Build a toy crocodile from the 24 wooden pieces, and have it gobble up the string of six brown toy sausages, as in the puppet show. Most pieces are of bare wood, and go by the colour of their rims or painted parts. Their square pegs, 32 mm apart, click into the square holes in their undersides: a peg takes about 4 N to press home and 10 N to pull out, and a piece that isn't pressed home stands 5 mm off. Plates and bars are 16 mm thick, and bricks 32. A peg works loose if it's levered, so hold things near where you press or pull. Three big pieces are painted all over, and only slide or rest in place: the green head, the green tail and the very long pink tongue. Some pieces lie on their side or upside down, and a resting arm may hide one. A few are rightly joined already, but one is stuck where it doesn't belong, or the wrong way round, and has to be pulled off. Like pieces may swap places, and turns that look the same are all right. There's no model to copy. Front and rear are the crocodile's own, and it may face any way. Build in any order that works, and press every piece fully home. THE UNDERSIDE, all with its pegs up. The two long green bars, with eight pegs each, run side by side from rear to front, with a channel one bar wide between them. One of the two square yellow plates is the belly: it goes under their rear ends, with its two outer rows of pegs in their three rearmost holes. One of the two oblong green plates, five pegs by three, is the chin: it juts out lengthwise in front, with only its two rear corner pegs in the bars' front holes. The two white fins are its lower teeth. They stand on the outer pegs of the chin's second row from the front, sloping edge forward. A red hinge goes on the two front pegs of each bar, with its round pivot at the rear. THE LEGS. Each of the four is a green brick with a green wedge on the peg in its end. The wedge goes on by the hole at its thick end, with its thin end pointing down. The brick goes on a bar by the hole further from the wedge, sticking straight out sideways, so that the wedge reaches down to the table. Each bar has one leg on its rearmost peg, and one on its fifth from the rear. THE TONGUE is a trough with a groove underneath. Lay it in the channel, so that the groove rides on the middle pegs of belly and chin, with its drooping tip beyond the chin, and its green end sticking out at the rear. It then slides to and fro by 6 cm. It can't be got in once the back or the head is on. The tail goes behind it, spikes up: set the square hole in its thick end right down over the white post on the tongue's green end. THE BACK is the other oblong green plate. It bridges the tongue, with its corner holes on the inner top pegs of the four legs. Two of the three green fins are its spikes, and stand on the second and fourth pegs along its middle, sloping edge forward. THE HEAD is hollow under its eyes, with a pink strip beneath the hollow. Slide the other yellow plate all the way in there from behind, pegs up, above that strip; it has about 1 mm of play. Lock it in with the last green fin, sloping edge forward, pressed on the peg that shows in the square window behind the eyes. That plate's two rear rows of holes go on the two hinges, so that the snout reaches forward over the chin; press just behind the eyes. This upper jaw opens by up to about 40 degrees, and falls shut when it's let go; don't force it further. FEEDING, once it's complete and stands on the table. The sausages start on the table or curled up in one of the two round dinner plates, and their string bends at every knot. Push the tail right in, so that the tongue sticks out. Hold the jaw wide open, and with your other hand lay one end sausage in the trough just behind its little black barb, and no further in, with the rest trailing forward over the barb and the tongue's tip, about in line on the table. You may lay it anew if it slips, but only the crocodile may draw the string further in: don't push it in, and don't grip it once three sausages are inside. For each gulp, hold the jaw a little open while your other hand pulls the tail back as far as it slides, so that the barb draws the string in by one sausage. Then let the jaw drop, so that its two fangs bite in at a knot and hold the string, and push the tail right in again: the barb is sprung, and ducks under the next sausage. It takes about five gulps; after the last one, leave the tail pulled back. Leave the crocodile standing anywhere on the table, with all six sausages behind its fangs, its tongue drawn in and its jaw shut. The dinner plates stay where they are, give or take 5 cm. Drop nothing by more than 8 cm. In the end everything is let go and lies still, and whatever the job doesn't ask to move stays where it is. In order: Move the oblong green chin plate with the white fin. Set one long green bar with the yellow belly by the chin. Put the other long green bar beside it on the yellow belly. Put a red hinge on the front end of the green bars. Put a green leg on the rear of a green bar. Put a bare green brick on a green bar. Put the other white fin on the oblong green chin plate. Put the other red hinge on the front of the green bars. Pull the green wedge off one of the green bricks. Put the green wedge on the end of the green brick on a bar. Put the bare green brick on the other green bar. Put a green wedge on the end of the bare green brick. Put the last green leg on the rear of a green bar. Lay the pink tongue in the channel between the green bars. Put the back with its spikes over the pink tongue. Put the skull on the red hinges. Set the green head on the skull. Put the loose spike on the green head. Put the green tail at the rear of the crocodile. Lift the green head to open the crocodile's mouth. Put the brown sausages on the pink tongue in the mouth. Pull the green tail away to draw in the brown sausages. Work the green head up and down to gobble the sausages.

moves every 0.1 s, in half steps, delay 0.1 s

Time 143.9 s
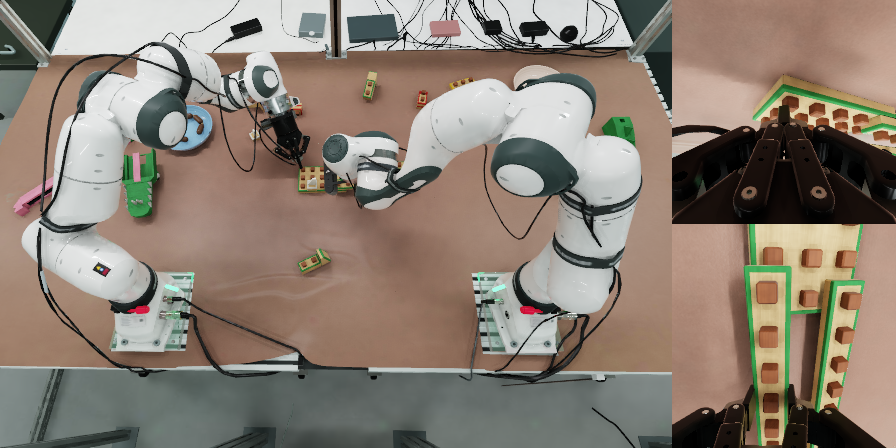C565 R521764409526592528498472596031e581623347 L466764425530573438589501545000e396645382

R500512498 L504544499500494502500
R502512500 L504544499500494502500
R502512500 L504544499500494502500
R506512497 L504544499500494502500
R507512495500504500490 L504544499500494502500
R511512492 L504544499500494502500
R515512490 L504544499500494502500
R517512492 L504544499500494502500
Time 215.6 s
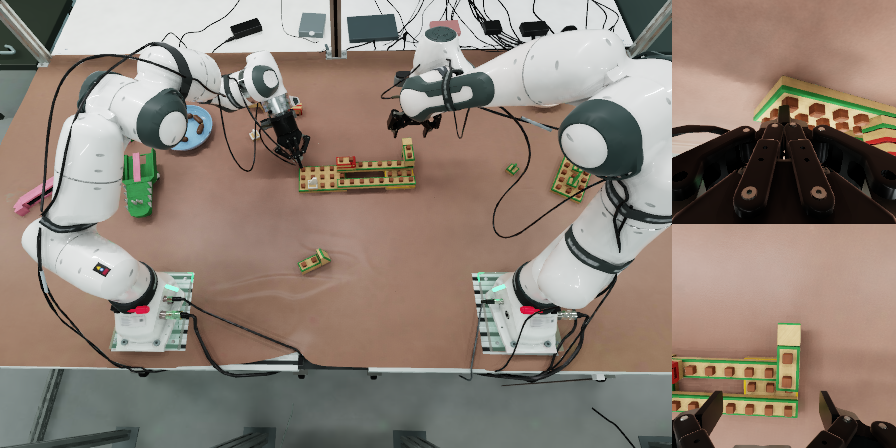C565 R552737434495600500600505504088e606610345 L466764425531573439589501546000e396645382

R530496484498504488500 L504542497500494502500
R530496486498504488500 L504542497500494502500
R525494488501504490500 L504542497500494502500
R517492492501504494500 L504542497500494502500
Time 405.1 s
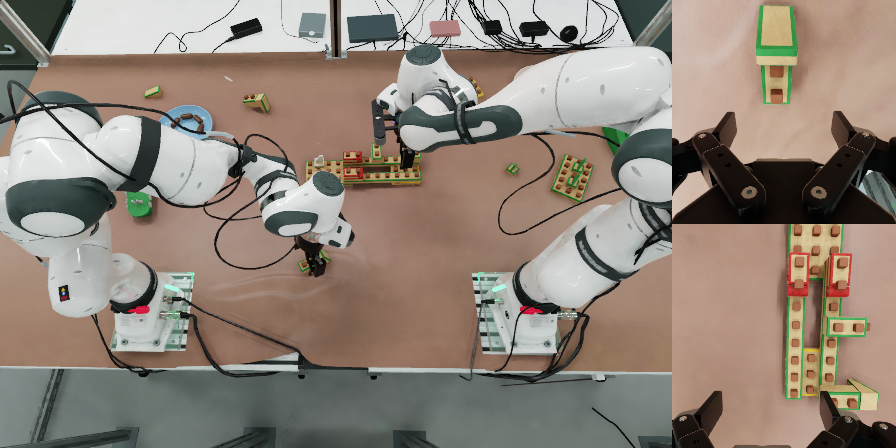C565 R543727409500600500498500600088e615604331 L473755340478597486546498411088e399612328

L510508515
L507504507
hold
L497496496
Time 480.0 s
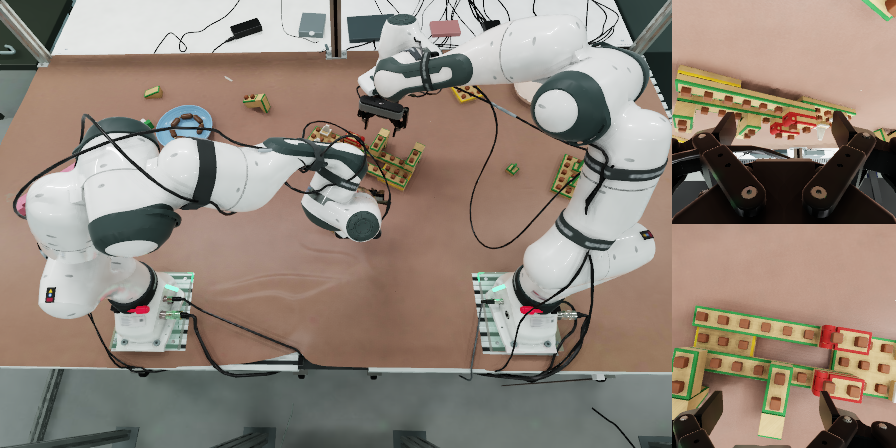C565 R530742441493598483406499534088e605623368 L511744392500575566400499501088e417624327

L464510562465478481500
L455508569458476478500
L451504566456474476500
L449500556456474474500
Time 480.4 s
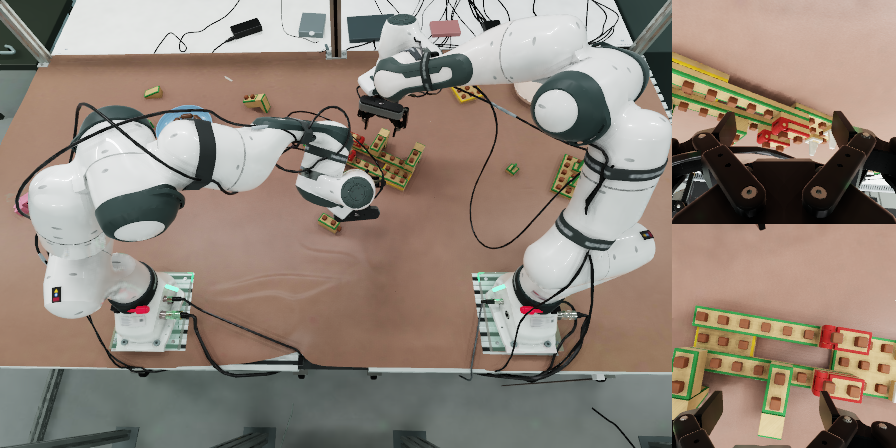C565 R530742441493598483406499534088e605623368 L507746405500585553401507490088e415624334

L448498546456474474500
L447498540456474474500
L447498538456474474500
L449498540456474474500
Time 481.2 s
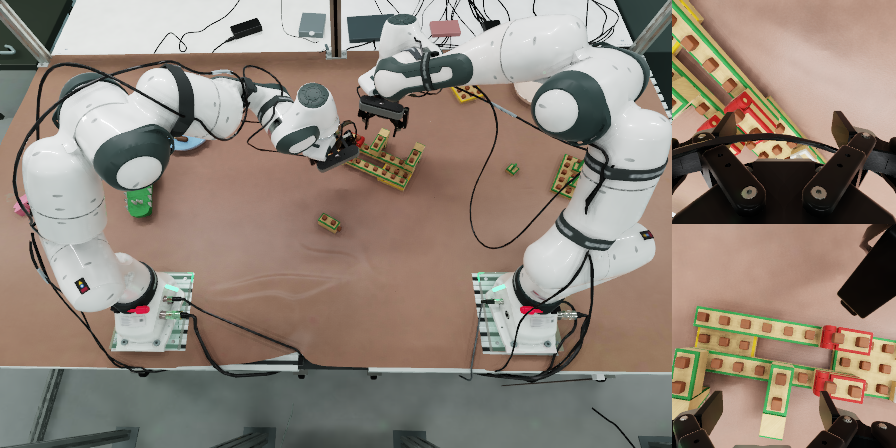C565 R530742441493598483406500534088e605623368 L493749426515598514411519459088e404623353

L465498551458472476500
L471504553458472476500
L476510556456474476500
L480514559456474476500
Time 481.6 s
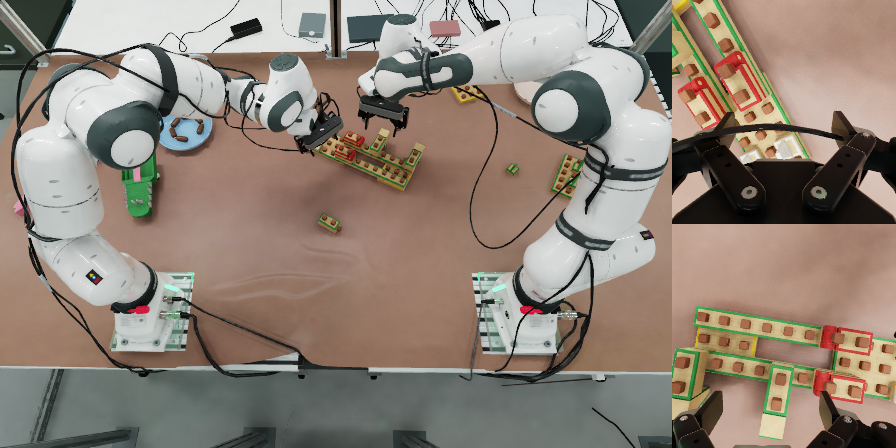C565 R530742441493598483406500534088e605623368 L485748435525597498420519444088e398625362

L482514561456474476500
L485514563456474474500
L485512563456474474500
L487512562456474474500
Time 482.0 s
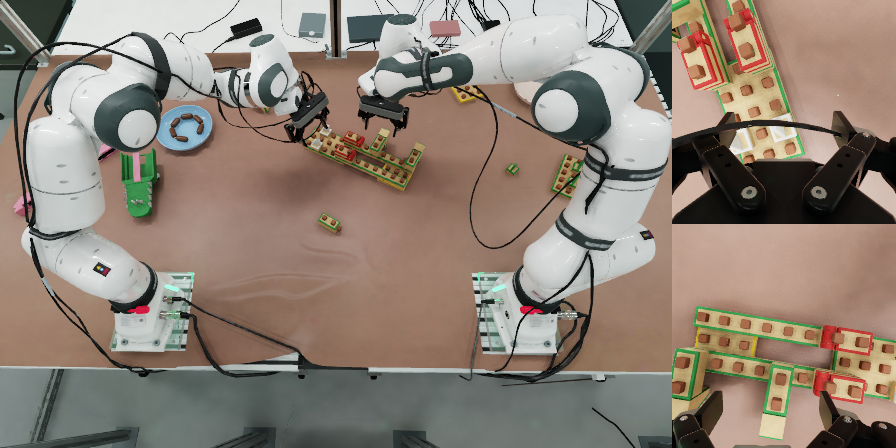C565 R530742441493598483406500534088e605623368 L479750445536591482430514430088e392631373

L490510560460474473500
L495508553464476477500
L502506544469480478500
L512504525478488485500
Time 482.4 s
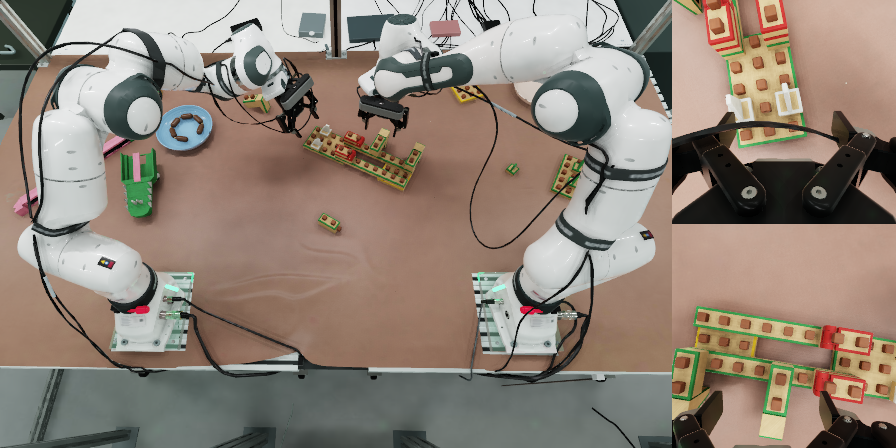C565 R530742441493598483406500534088e605623368 L473751455548583472440508421088e388638381

L515502518480490487500
L516500514482490486500
L514498512482488488500
L510498513482488488500
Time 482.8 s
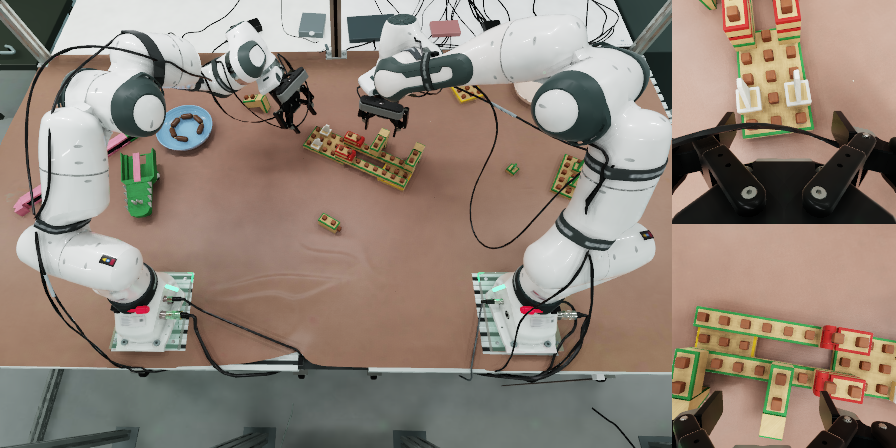C565 R530742441493598483406500534088e605623368 L473752459552579468442505418088e386643386

L508498511482488490500
L509498509482488490500
L509498509482488490500
L513498506483490492500
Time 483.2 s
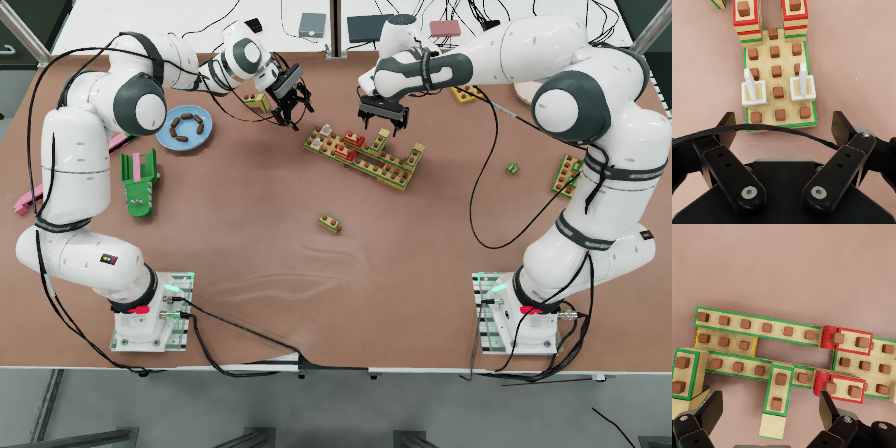C565 R530742441493598483406500534088e605623368 L471752462556576466445503417088e385646388

L516498502487492494500
L518498497489492495500
L521498493489492495500
L519496491490492497500
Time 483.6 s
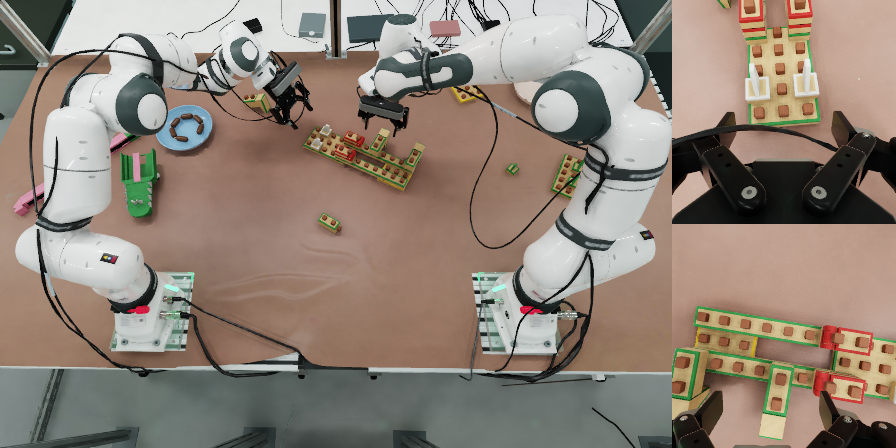C565 R530742441493598483406500534088e605623368 L471752463557574465446503416088e384648389

L517496492490494497500
L513498494494496499500
L510500497
L506502497
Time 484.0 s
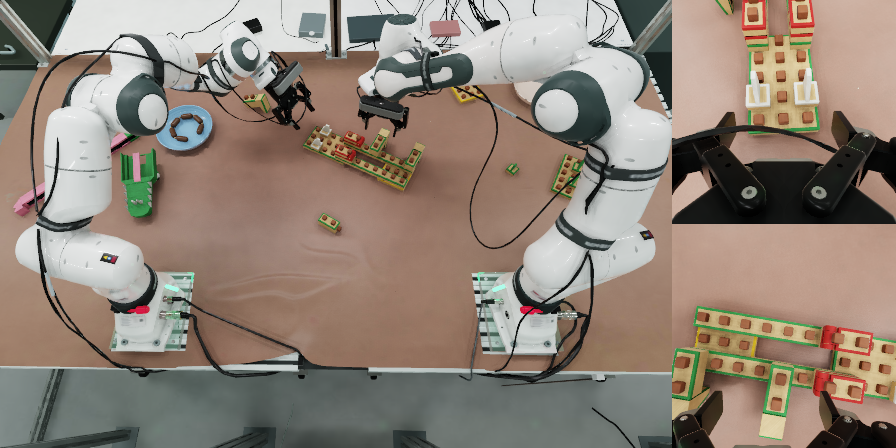C565 R530742441493598483406500534088e605623368 L473751462559572464448500415088e384649389

hold
hold
hold
hold
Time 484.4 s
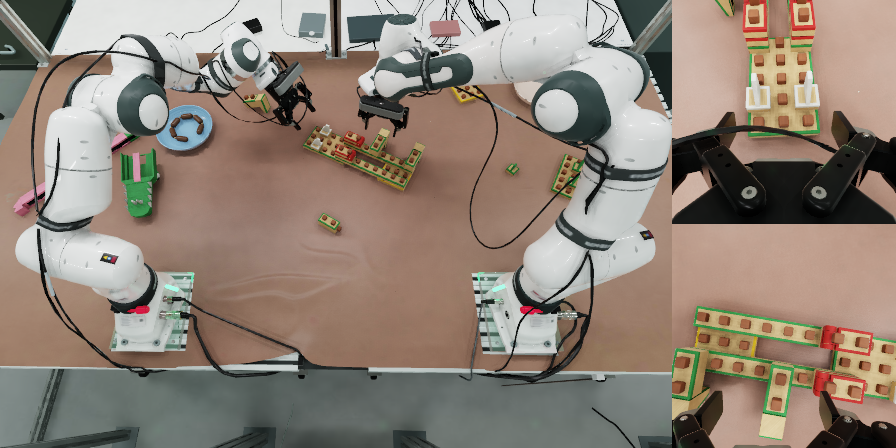C565 R530742441493598483406500534088e605623368 L473752462559572464448500415088e384649390

L500504500500500500460
L500506500500500500460
L502510500500500500460
L504512499500500500460
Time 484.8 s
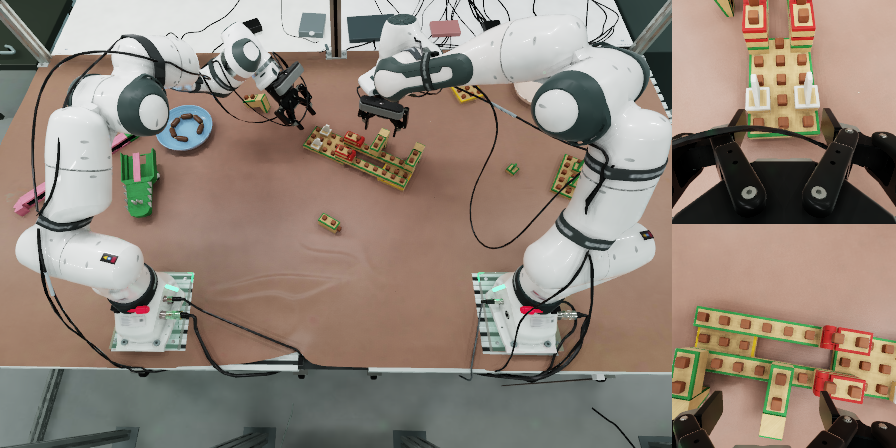C565 R530742441493598483406500534088e605623368 L473752461559572463448499415057e384649390

L504512499500500500460
L504512499502500500460
L504512499502498500468
L504514501502498500483
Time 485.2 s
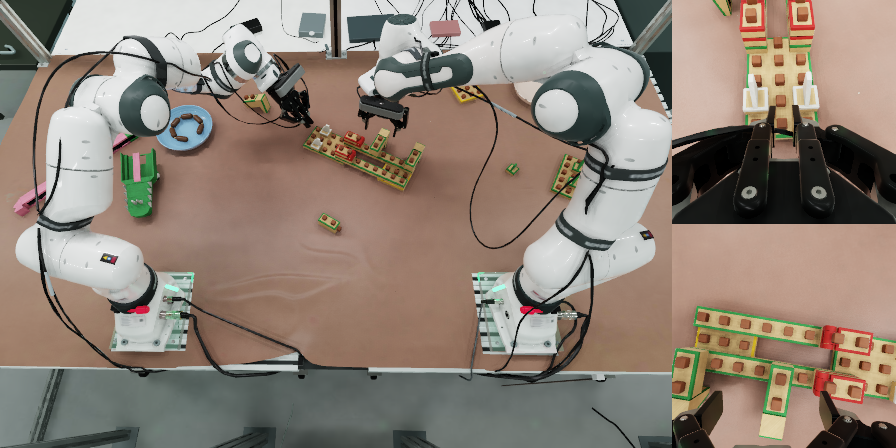C565 R530742441493598483406500534088e605623368 L474753460559571463448499415006e385650390

L510526499502498500494
L514538496
L519546493
L521550493
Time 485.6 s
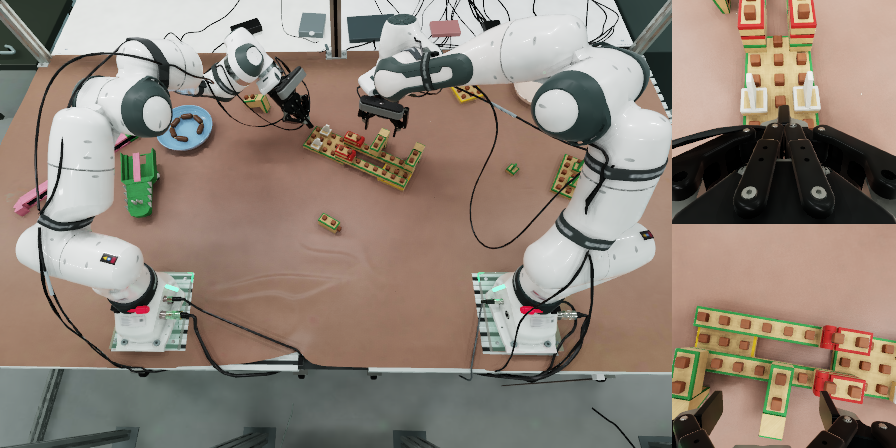C565 R530742441493598483406500534088e605623368 L475757459559571463448498414000e386652390

L516538496
L510526501
L505518505
L501514508
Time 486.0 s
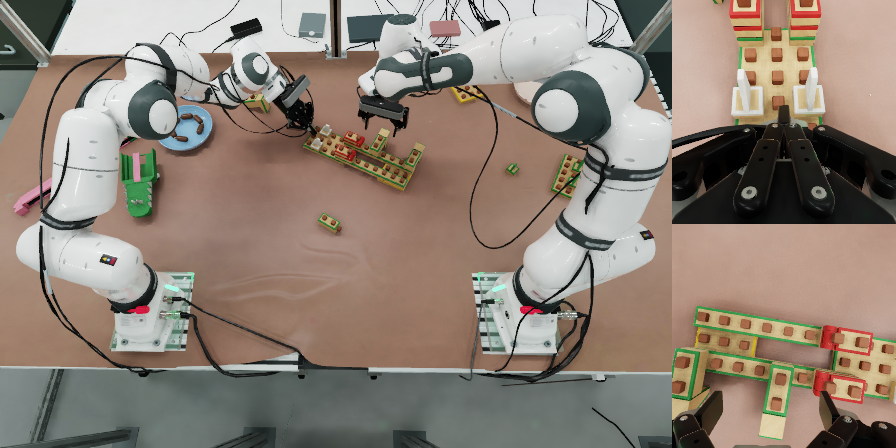C565 R530742441493598483406500534088e605623368 L477762458559572463449497414000e387654391

L501516508506502499500
L497520507506502499500
L497524507506502501500
L495526505506502501500
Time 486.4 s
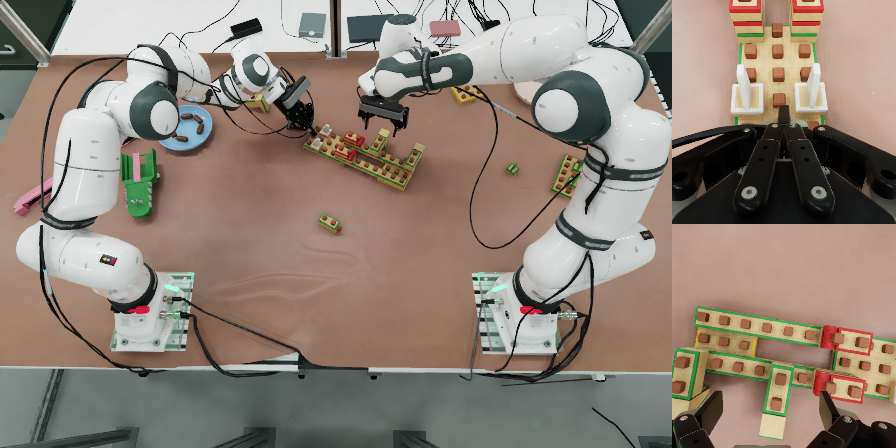C565 R530742441493598483406500534088e605623368 L477764458559572463449497414000e387655391

L493528505506504501500
L490534503507504503500
L488538504507504503500
L488540504507504505500
L488540504507504505500
L488540504507504505500
L488540504507504505500
L488540504507504505500
L488540504507504505500
L488540504507504505500
L488540504507504505500
L488540504507504505500
R498500498e498500500 L488540504507504505500
R495502497500504498500e496500499 L488540504507504505500
R491504491500508498500e493500497 L488540504507504505500
R482506486499514496500e489500495 L488540504507504505500
R473508478499522494500e483500494 L488540504507504505500
R464510471501528492500e479500491 L488540504507504505500
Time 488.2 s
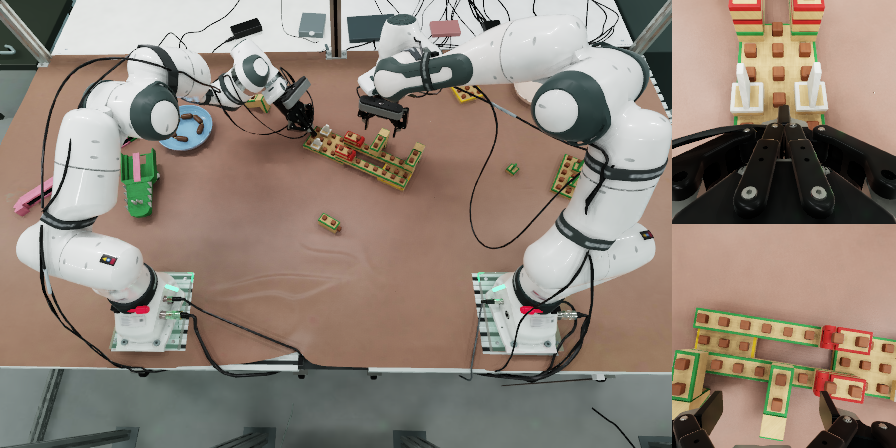C565 R530742440494598483407501537088e605623368 L477764458559572463449497414000e387655391

R458514463501532492500e474500488 L488540504507504505500
R456518460501536490500e470500486 L488540504507504505500
R456522458503540490500e467500484 L488540504507504505500
R455524456503544490500e465500481 L488540504507504505500
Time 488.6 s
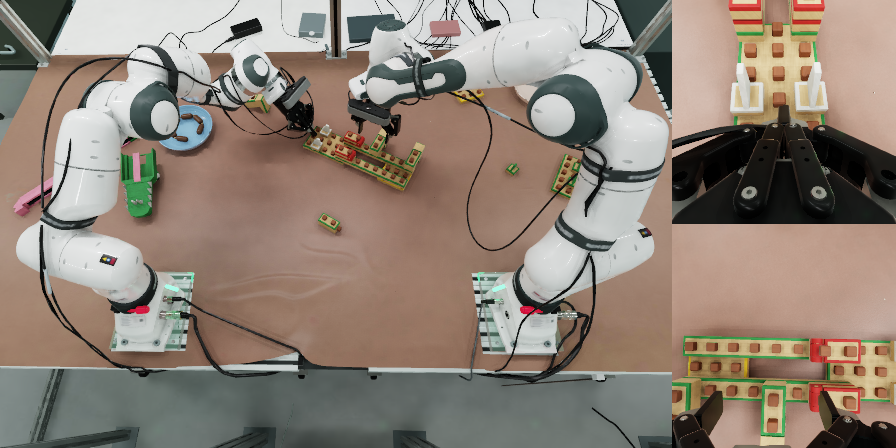C565 R523742434495598483414505551088e602623367 L477764458559572463449497414000e387655391

R451526454505548489500e465500479 L488540504507504505500
R449526451505552489500e464500477 L488540504507504505500
R446526447507554491500e464498475 L488540504507504505500
R444526445507556491500e464498473 L488540504507504505500
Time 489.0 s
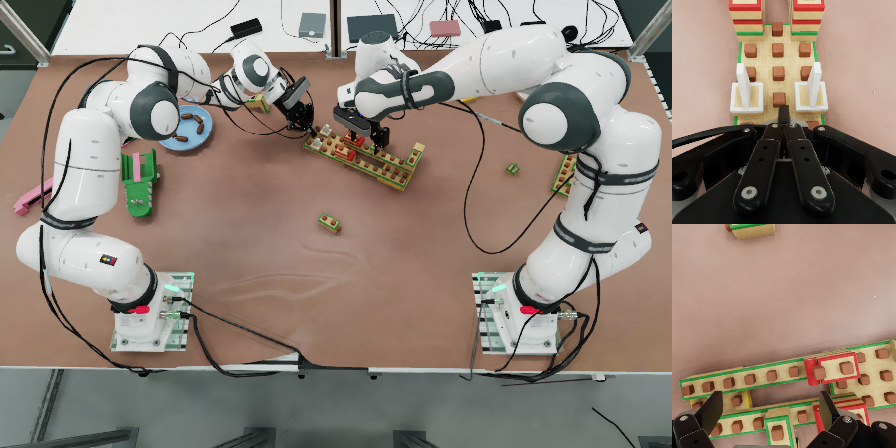C565 R516745427498599484429510569088e597623364 L477764458559572463449497414000e387655391

R445526443507558491500e464498471 L488540504507504505500
R447524441507560491500e463498469 L488540504507504505500
R447524439509562493500e463496467 L488540504507504505500
R447522437509562493500e465496465 L488540504507504505500
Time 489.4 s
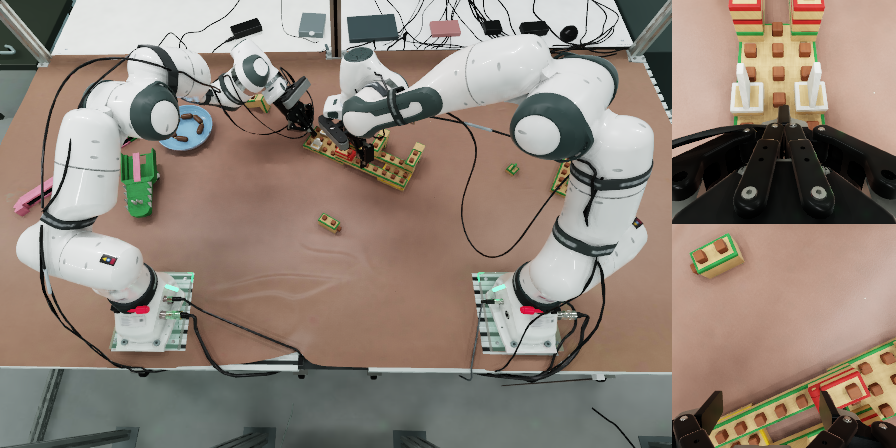C565 R508747418499599486451512586088e592624361 L477764458559572463449497414000e387655391

R448522435509562495500e464496463 L488540504507504505500
R452520432509562495500e466496460 L488540504507504505500
R454518432509562495500e468494460 L488540504507504505500
R456516432510562497500e472494460 L488540504507504505500
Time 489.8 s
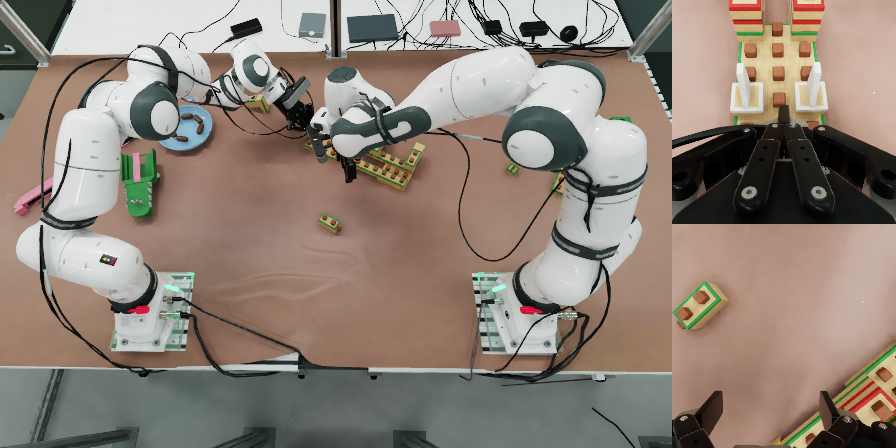C565 R501750407501599490479510597088e587624356 L477764458559572463449497414000e387655391

R458514433510562497500e474494459 L488540504507504505500
R462514435510560499500e476494459 L488540504507504505500
R467512436508558499500e478492459 L488540504507504505500
R469512438508556501500e480492458 L488540504507504505500
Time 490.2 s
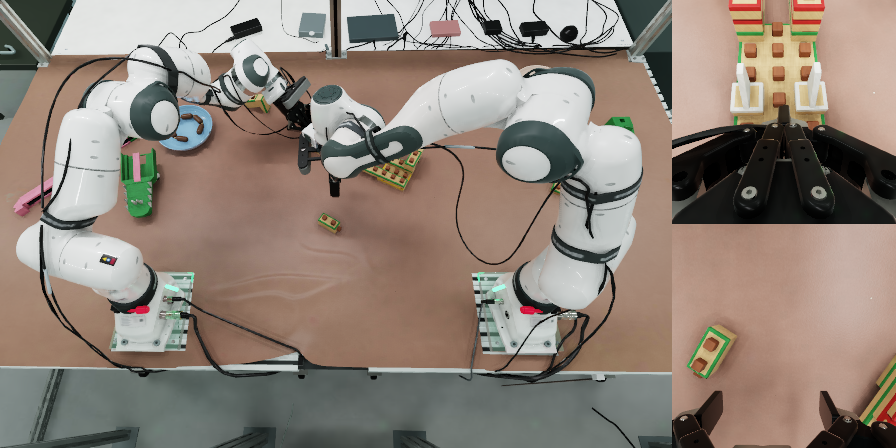C565 R494752397502600493508507599088e583624351 L477764458559572463449497414000e387655391

R471510439508554501500e482492458 L488540504507504505500
R473508441508552503500e486492460 L488540504507504505500
R476506443507550503500e488492461 L488540504507504505500
R478504447507546503500e491490463 L488540504507504505500
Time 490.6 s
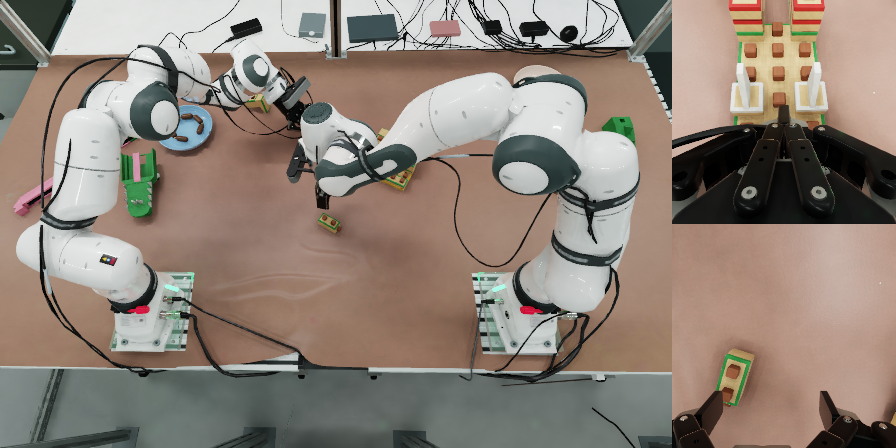C565 R490753389502600497531503595088e579624347 L477764458559572463449497414000e387655391

R481504450505544503500e493490467 L488540504507504505500
R484502456505540505500e495490468 L488540504507504505500
R486502462505534505500e498490472 L488540504507504505500
R491502467503530506500e498490474 L488540504507504505500
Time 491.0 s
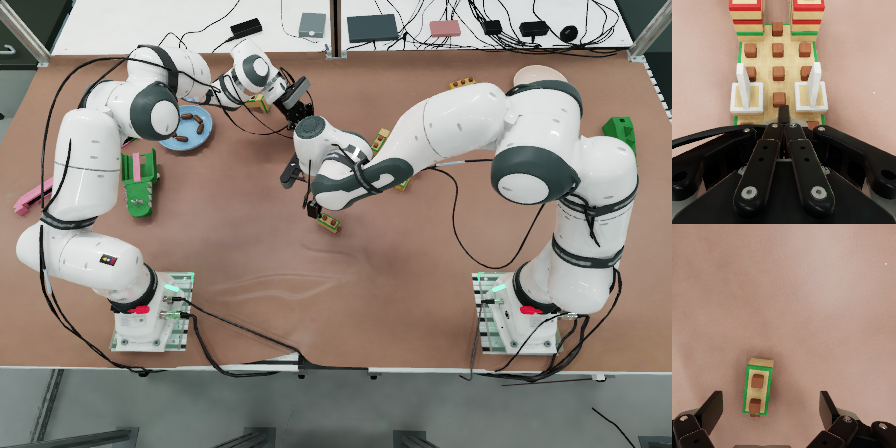C565 R487754383503600499547500588088e578624344 L477764458559572463449497414000e387655391

R494500473503524506500e501490478 L488540504507504505500
R497498480503518506500e503490481 L488540504507504505500
R498498484501514506500e506490483 L488540504507504505500
R500496488501512506500 L488540504507504505500
